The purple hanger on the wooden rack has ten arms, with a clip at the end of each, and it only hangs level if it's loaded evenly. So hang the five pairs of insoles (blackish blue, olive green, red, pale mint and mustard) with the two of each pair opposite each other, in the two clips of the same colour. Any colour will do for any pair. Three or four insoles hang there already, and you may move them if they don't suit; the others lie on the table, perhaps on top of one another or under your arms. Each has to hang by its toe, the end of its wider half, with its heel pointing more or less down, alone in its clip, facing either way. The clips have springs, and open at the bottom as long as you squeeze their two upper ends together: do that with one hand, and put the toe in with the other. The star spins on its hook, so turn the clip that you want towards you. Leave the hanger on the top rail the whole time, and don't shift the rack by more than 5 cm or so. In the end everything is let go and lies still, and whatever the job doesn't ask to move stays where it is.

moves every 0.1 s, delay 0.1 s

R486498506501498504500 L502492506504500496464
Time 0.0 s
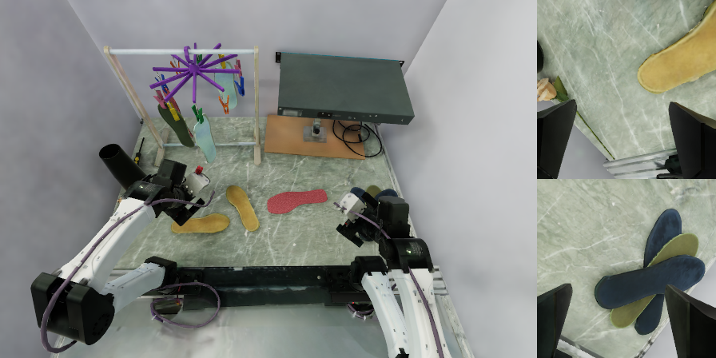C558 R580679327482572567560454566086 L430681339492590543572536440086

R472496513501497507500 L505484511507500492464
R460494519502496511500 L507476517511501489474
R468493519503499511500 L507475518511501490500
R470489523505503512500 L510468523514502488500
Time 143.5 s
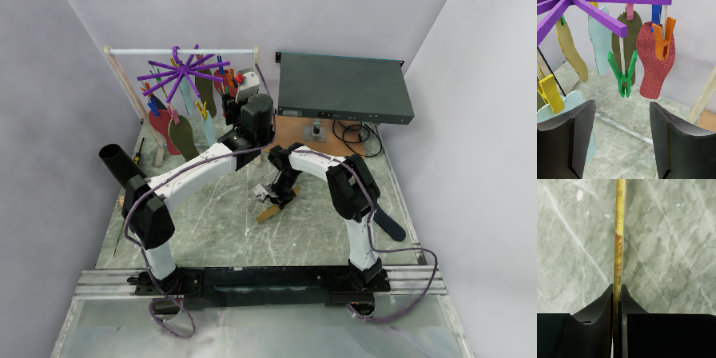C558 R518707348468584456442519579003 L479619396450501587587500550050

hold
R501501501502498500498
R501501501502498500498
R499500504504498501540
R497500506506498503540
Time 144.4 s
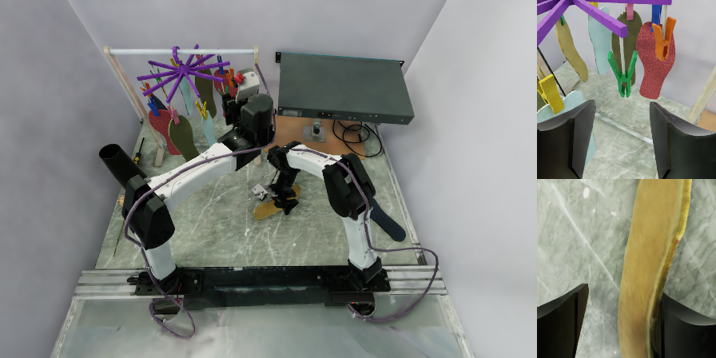C558 R520707347471584454443524578067 L479619396450501587587500550050

R482499523515498511508
R481499525516498512500
R480498526516498512500
R480497526516498512500
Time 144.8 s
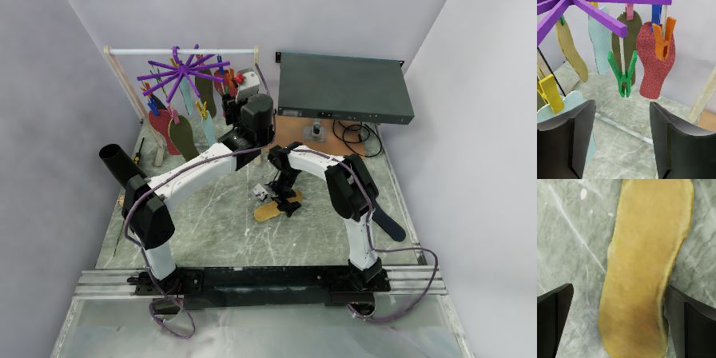C558 R519707348469585457442519579084 L479619396450501587587500550050

R483494522519497504500
R486490516521496497500
R489487513524495490500
R491484509524496486500
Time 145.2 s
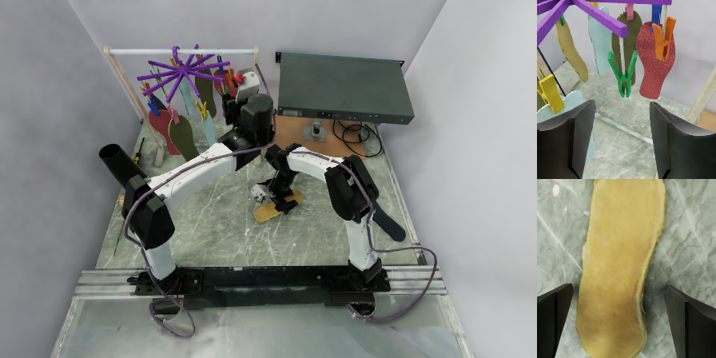C558 R516709352470589466439510579085 L479619396450501587587500550050

R495480507523497484500
R498476507522499484500
R498473507522499485500
R498470508522500485500
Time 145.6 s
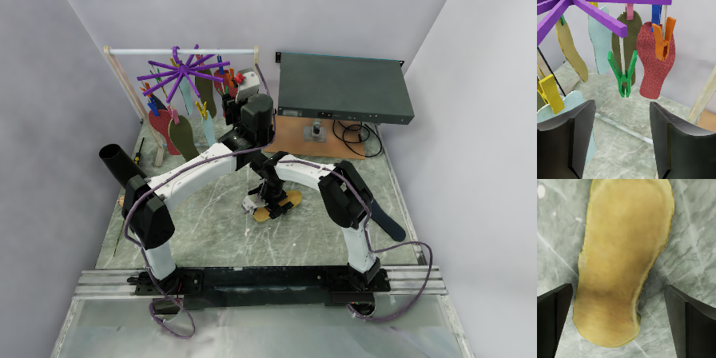C558 R515709352490598482434507575085 L479619396450501587587500550050

R498470509517524488500
R500472509511547493500
R502477509507568497500
R503484505504578498500
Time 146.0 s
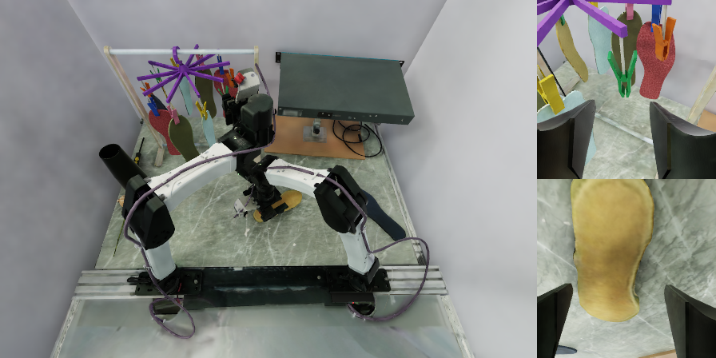C558 R513705353500600496450504586085 L479619396450501587587500550050

R505487502502583499500
R504486501502585500500
R503484501502586501500
R500483501502586501500
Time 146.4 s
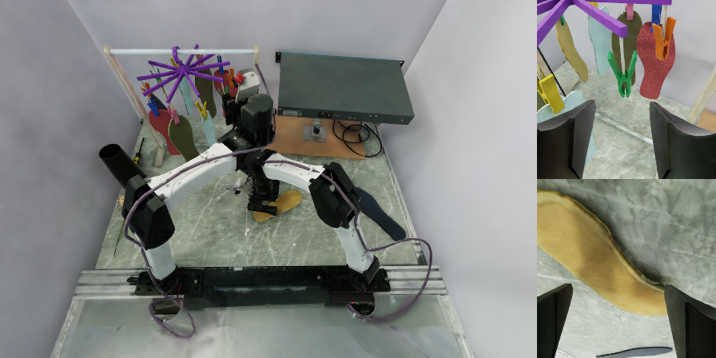C558 R514705352502600497511503599085 L479619396450501587587500550050

R497484502502586501500
R496485502502586501500
R495485502503586501500
R494485503503586501500
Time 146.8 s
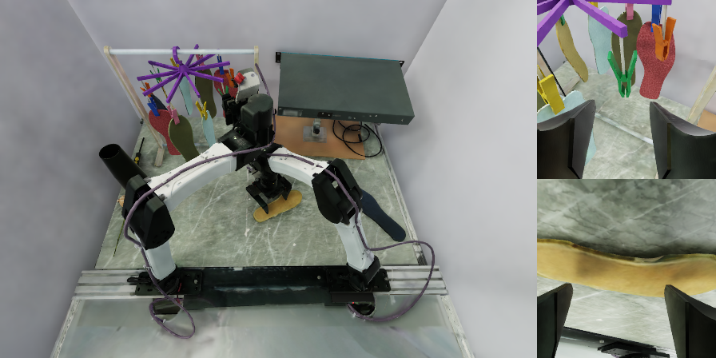C558 R514705351502600496584500555085 L479619396450501587587500550050

R495485502503586502500
R496483503504586502500
R494478506506587503500
R491473510508587503500
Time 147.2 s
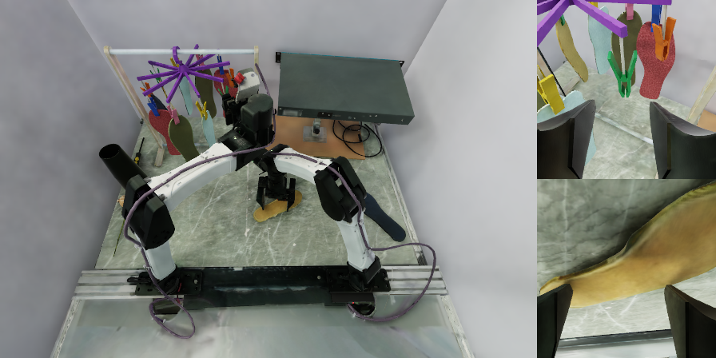C558 R514708348505600492598493481085 L479619396450501587587500550050

R491474514509565504500
R492476514508542504500
R494478513507523505500
R496478511506512505500
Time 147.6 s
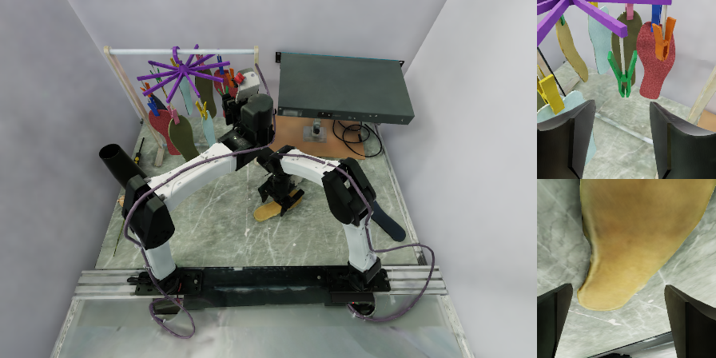C558 R512707349504600494572493431085 L479619396450501587587500550050

R498478509506508504500
R499477508506505504500
R499479507505503504500
R500483505504501503500
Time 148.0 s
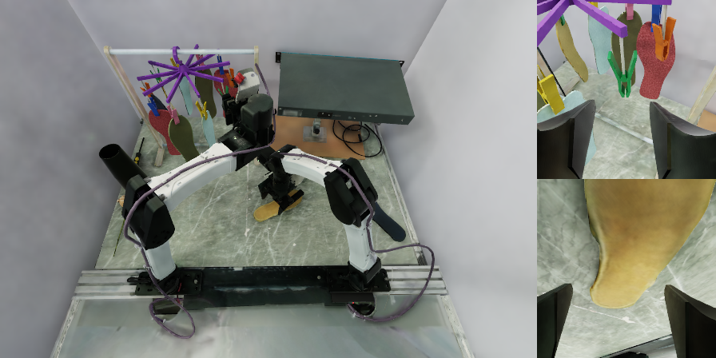C558 R511705351502600497566497425085 L479619396450501587587500550050

R501491502
R501499499
R501503498
R501503498
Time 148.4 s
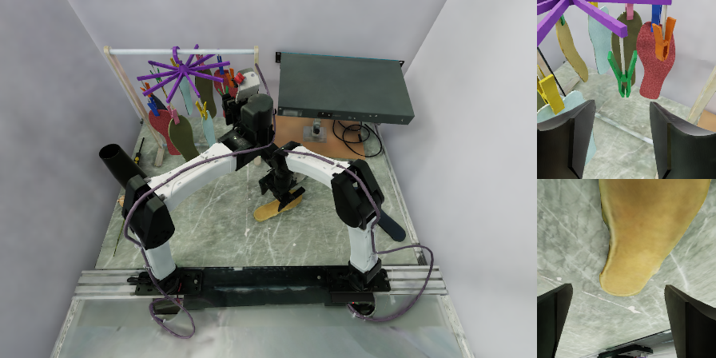C558 R511701353499600500565501424085 L479619396450501587587500550050

R501503498
R501503498
R501503498
R501503499
R501503499
R501503499
R501503499
R509507498499507499500 L495499508
R516512498499514499500 L490500516
R522516499500520500500 L486500522
R520511506503522502500 L485502526
R510500512506519504500 L489506523
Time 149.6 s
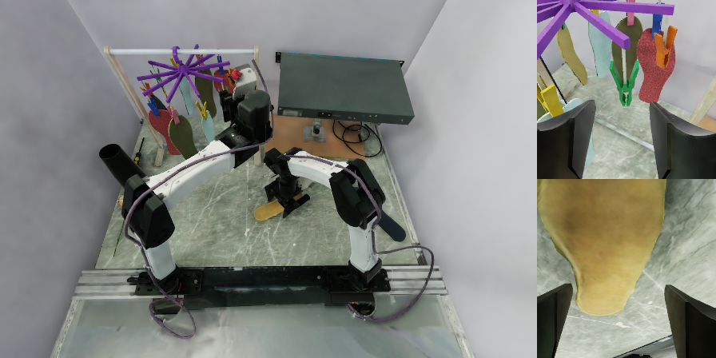C558 R517707348503600494558493419085 L476617399450500587587498550050

R503501514507513503500 L493508520498502502500
R498504512505509503500 L496508518498502502500
R495505511505506503500 L495506517498502502500
R495503510504504503500 L495505515
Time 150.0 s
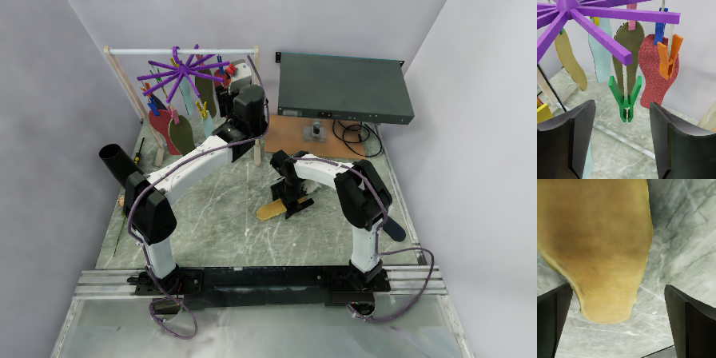C558 R520709349502600496548495413085 L474618403450500587587499550050

R496502509504503502500 L495506514
R497503507503503502500 L495506513
R498504506502503501500 L495506514
R498505506502503501500 L494506515
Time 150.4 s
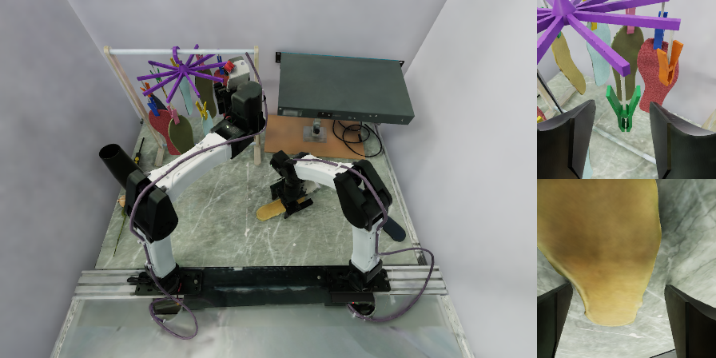C558 R519710350501600498548497412085 L472618406450500587587499550050

R498505506502503501500 L495506514
R498505506502503501500 L496505511
R498505506502503501500 L497506508
R498505506502503501500 L498506506
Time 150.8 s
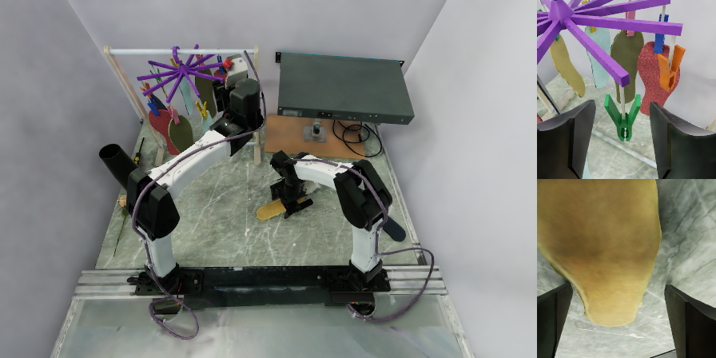C558 R519710350501600498548497412085 L471618408450501587587499550050

R498505506502503501500 L498505506
R498505506502503501500 L498505506
R498505505502503501500 L498505506
R498504506502503501500 L499504504
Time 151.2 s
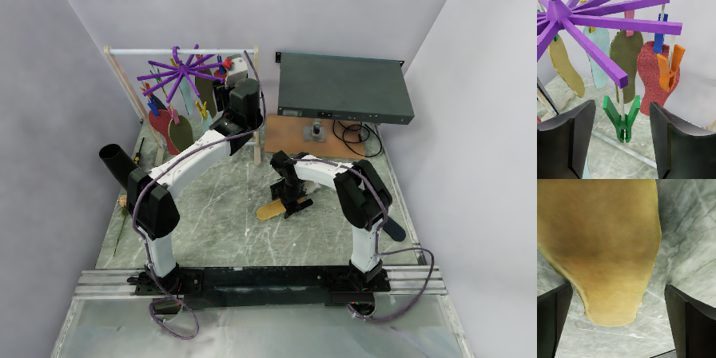C558 R519710350501600498548497412085 L471618409451501587587500549050

R498505506502503501500 L500502502
R498505506502503501500
R498505506502503501500
R498505506502503501500
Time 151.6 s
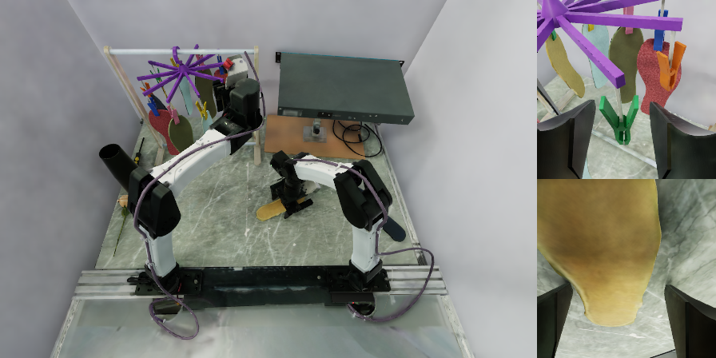C558 R519710350501600498547497412085 L471620410451501587587501549050

R498505506502503501500
R498505506502503501500
R498502506502503501460 L499499500500500499460
R498500506502503501460 L498498500500500499460
R499500504501502500460 L498498500500500499461
R501500502500502500460 L499500500500500500485
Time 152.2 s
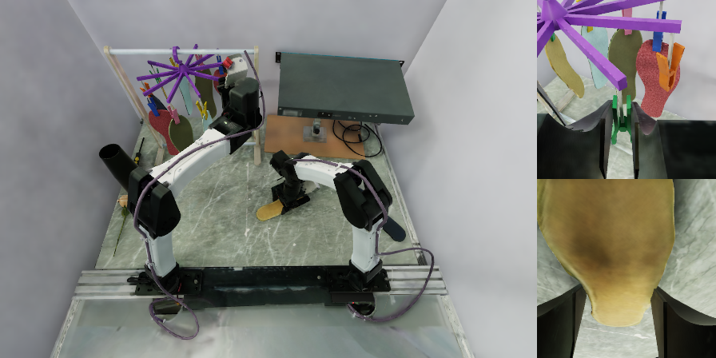C558 R518710352499600500547500412058 L471619410451502587587501549014

R501500502500502500460 L499499500501499499486
R501500502500501500460 L499499500501499499486
R497485502 L496500494501505499490
R492471503 L494500488501511499490
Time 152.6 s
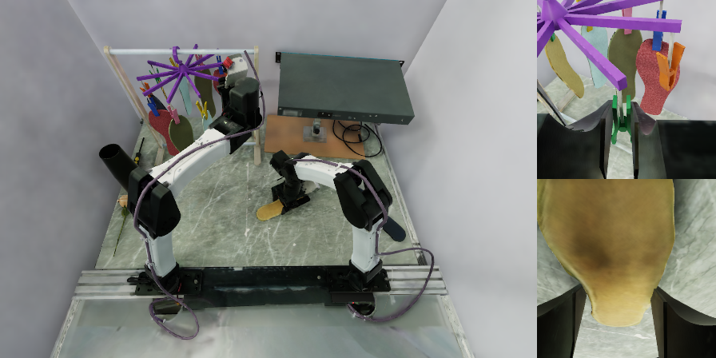C558 R518710352499600500546500411058 L471619410451502587587502549014

R489462505 L492501485501514499490
R482454508505497501490 L494497481501519499490
R480452505508493500490 L495495479502521498490
R481458500509491499490 L495497482502519498490
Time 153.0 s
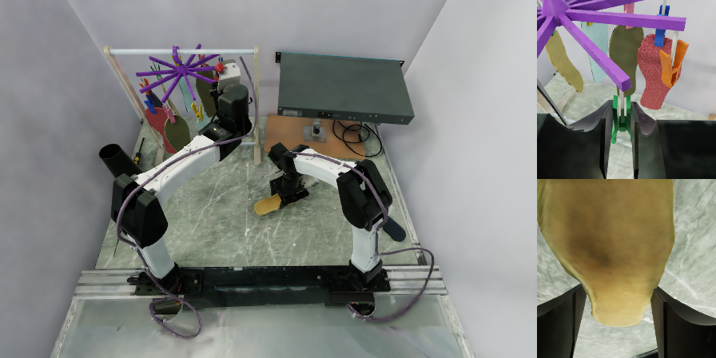C558 R516703355499600501546501411058 L468621406462503592592503538014

R478460501513487500490 L494498482502522498490
R478462504517484501490 L494498481502524498490
R477462507521481501490 L491500480502527498490
R473460510524478502490 L491499480502529498490
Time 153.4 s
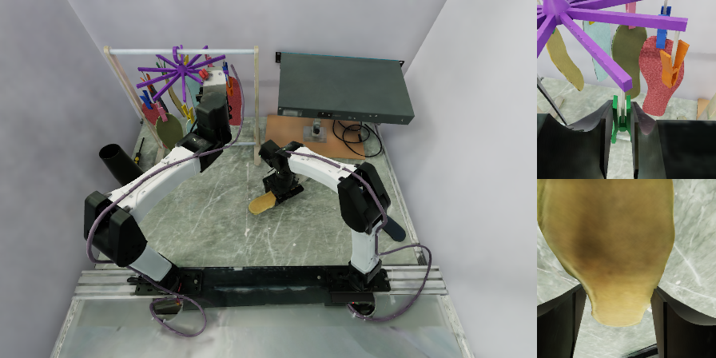C558 R511696354502600509555507416058 L464621401480503598598502520014

R470459513526477503490 L489500481502529498490
R467458517527477504490 L488501482502530498490
R466457519527477505490 L486502483501530499490
R465456519528477505490 L485503484501530499490
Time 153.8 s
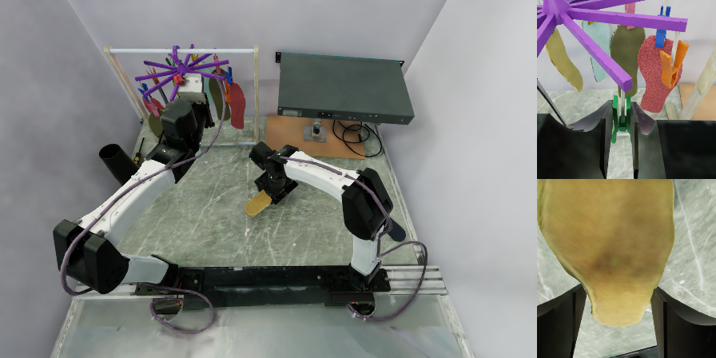C558 R505691354500597525570519431058 L457620396506503600600500494014

R465456519528476505490 L485504485501530499490
R464455519529476505490 L484504485501531499490
R464456518529476505490 L493505487500523500490
R465458518529476505490 L503505489500516500490
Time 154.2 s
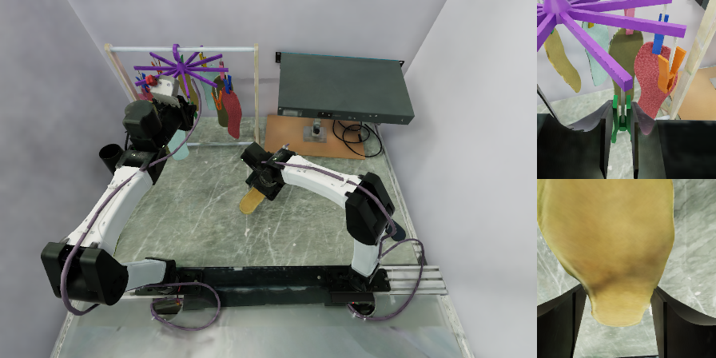C558 R499687356493591540581529449058 L449620394528502596596499472014

R465460516529476505490 L511505491500510500490
R466463515529476505490 L510505492500507500490
R465463514529477505490 L509505493500505500490
R464462514529477505490 L506505494500503500490
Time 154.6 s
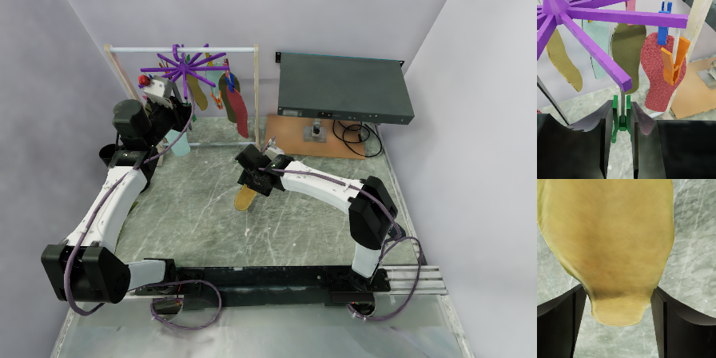C558 R491682359480581556590538477058 L448620392539502592592499461014

R463460514529477506490 L504505496
R462459514530476506490 L501504498
R462459514530476507490 L501503500
R461458513531476508490 L502503500
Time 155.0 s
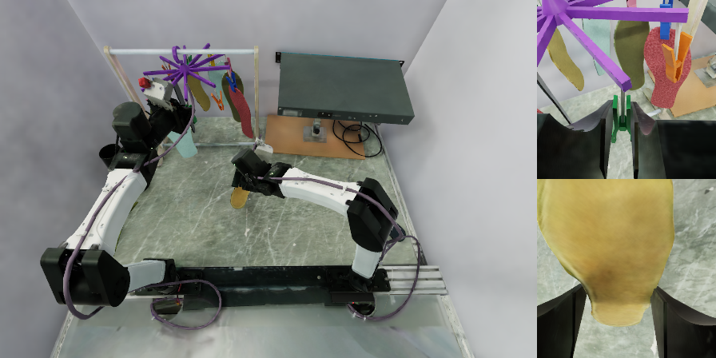C558 R484681362468570564592539503058 L449620391540502592592499460014

R460457512530476508490 L502503500
R458456510530475509490 L501502500
R456456508530474509490 L501502500
R456459507529473509490 L502502500
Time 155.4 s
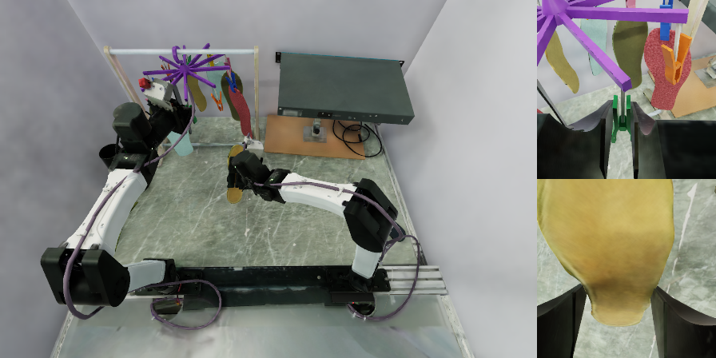C558 R478678365455556570589536528058 L449620391539501592592499461014

R456463507529473508490 L501502500
R455467508529473507490 L501502500
R455473516528474506490 L501502500
R456475525528474506490 L501502500
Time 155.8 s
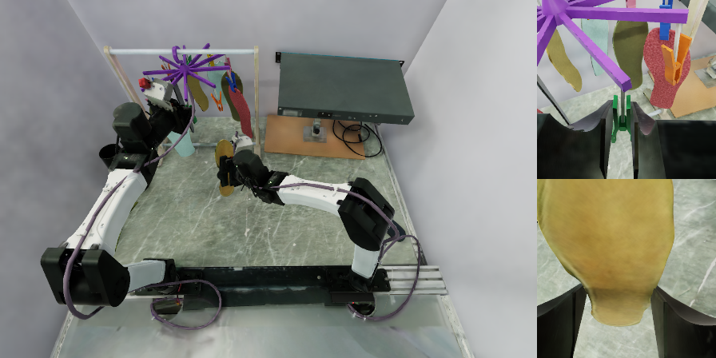C558 R469673368438541567579530554058 L449620391539501592592499461014

R458473531526477506490 L501502500
R462463536524481509490 L501502500
R466455532522484510490 L501502500
R472454520519487511490 L501502500
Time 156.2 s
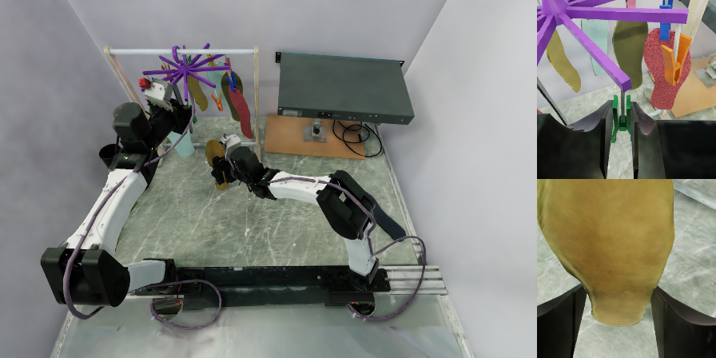C558 R461678376428534561569520570058 L449620391539501592592499461014

R475458515517488510490 L501502500
R478464512515489508490 L501502500
R478466515514490508490 L501502500
R481467515513492508490 L501502500
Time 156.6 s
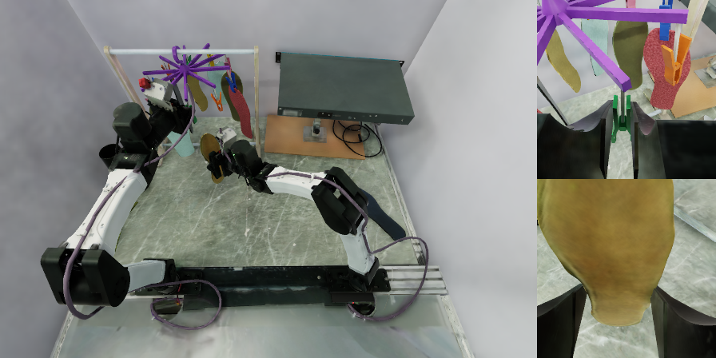C558 R457675380423528557562516577058 L449620391539501592592499461014

R482467514513493508490 L501502500
R483467512512493508490
R483467512512493508490
R483467512512493508490
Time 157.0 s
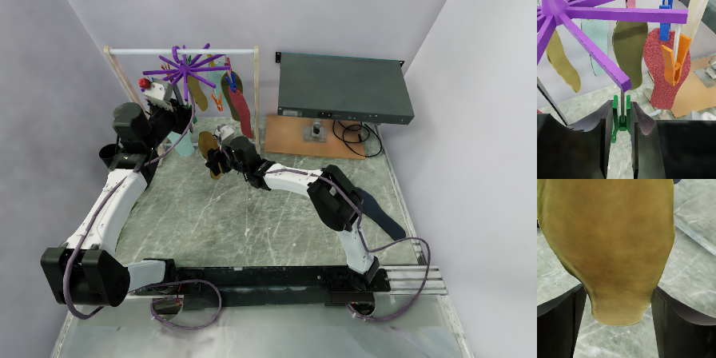C558 R455675384421527555560514579058 L449620391539501592592499461014

R486467510512494508490
R487468507511495508490
R488468504510495508490
R488467504510495508490
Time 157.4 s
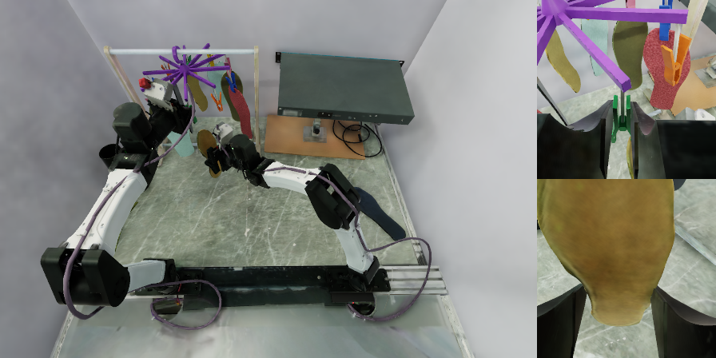C558 R454675385420526554558513581058 L449620391540501592592499460014

R488467504510496508490
R488468505510496508490
R490470505509497508490
R493477503507498506490
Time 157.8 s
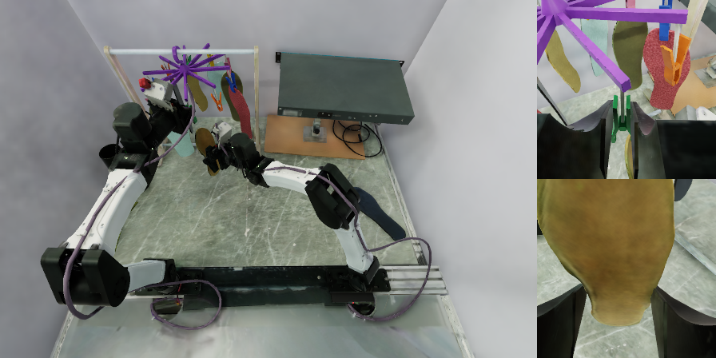C558 R453672386418522553556511582058 L449620391540501592592499460014

R497487502504499504490
R499495501
hold
hold
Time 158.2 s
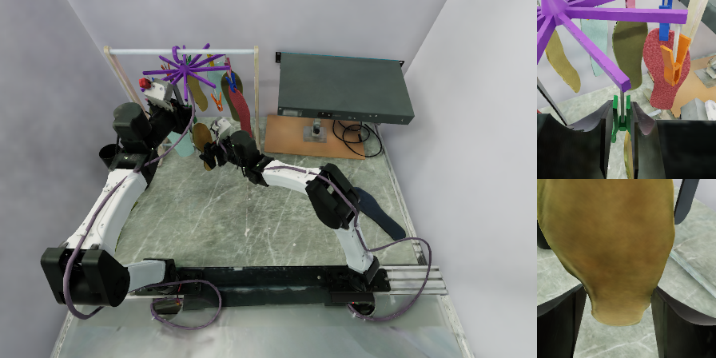C558 R451667387416515552554509584058 L449620391540501592592499460014

R501503500
R501503500
R501503500
R501503500
R501503500
R501503500
R500503500
R501503500
R501502500
R502500499
R502492499
R502484499
R501472500
R499460500
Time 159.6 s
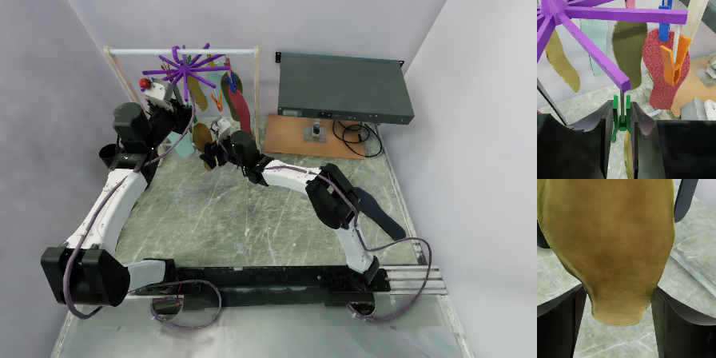C558 R451667387416516552554510584058 L449621391540501592592499460014

R499461500
R501470498
R503481496
R504485495
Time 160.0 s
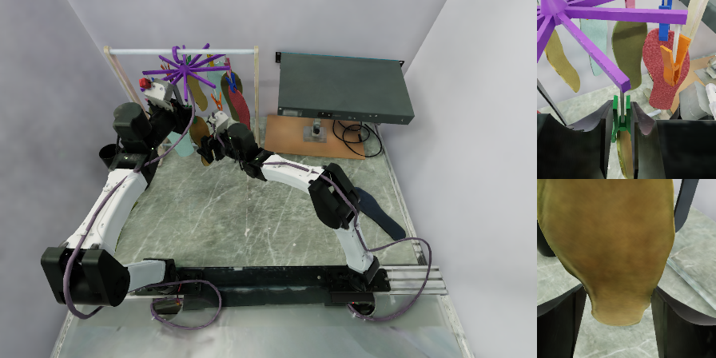C558 R450661388416515552554510584058 L449621391540501592592499460014

R503482496
R503481496
R503480496
R502479497
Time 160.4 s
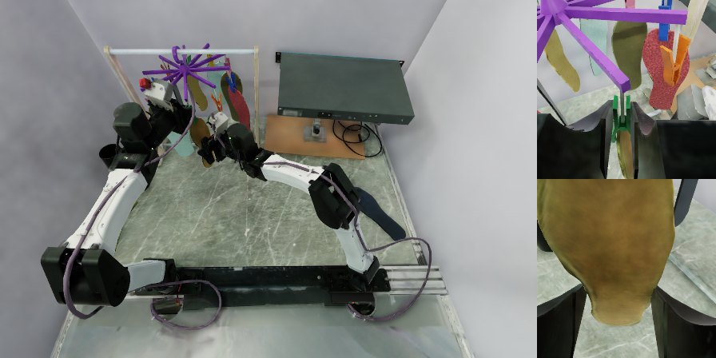C558 R450662387416518552554510584058 L449621391540501592592499460014

R501481498502500502490
R500489499
hold
hold
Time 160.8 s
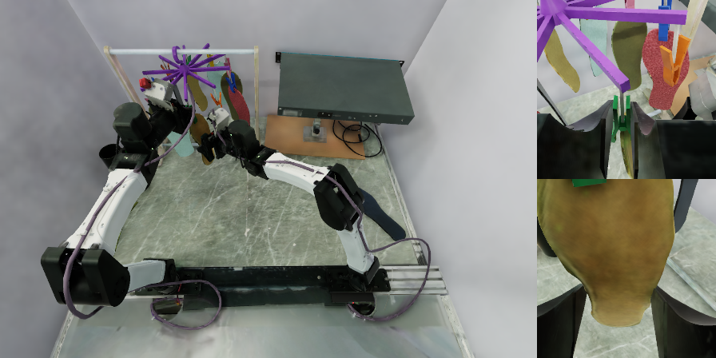C558 R451657387416516552554510584058 L449621391540501592592499460014

hold
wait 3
R499500500501500501516 L500500500500500500536
R499500501501500501516 L500500500500500500536
R499500501501500501515 L499500500500500500532
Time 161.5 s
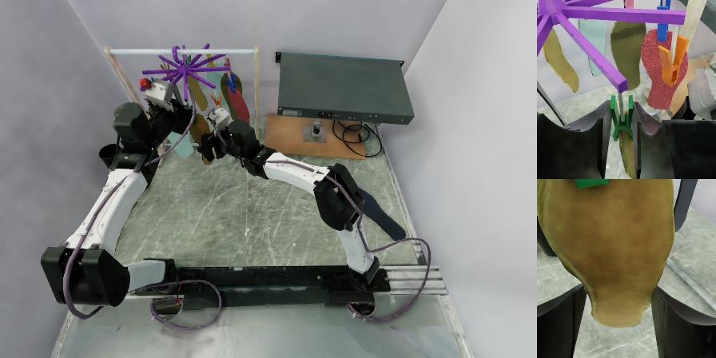C558 R451657387416516552554510584065 L450622391541504591591498459032

L494490503505497500500
R499503500 L490479505509495500500
R500504500 L491477505510495500500
R500505500 L492477504510496500500
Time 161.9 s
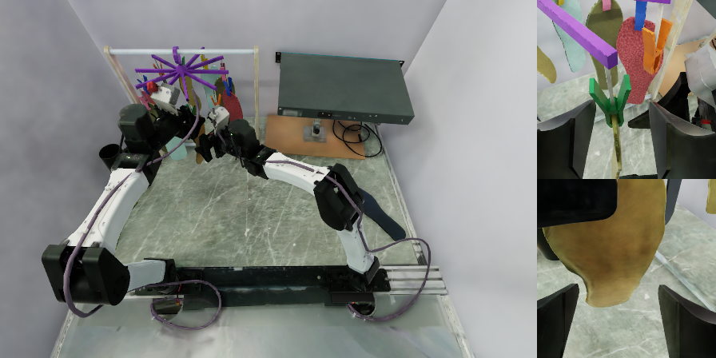C558 R451656387416514552554509584073 L451627390544510589590495457049

R500506500 L493478504509497500500
R500506500 L495481502508497500500
R500506499 L490485488506498500500
R501506500 L485489473504498500500
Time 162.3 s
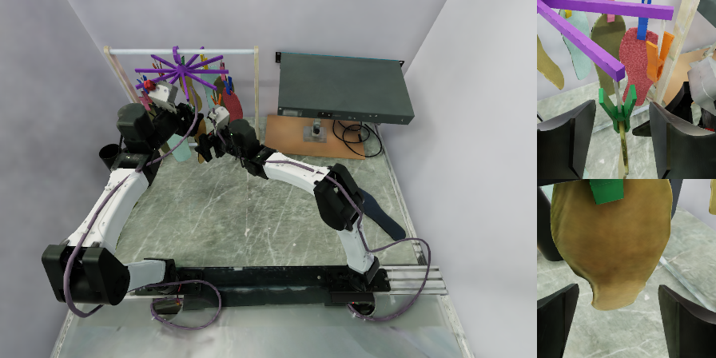C558 R451656387416514552554509584073 L450623391542505591591498459049

R500506500 L482494461
R500506500 L493495460501494500500
R500506499 L508501464498490500500
R510508489 L519510479494487500500
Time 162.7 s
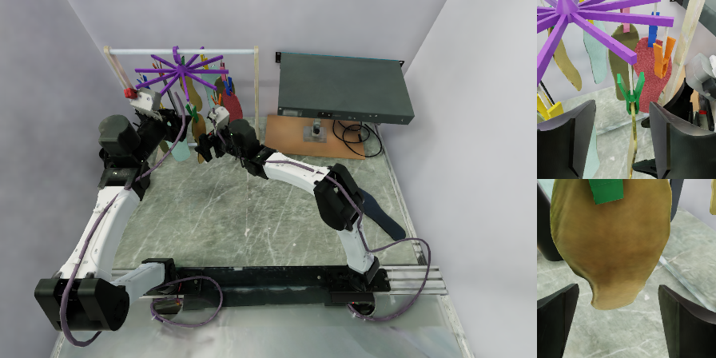C558 R451656387416514552554509584073 L445617381536496593593501464049

R521509478 L521517493492484500500
R531510468 L514520505491480500500
R524493475 L504521509492482501500
R524477478503500504500 L504517510493481501500
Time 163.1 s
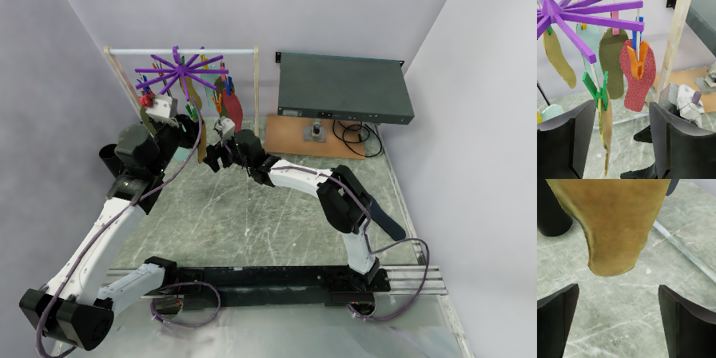C558 R458666381417522552554510583073 L455616376527497596596499473049

R525476479503500503500 L506511510495481501500
R535491473500501500500 L513506510496480501500
R527495480 L511500508498485500500
R529498486498501498500 L507493510500483500500
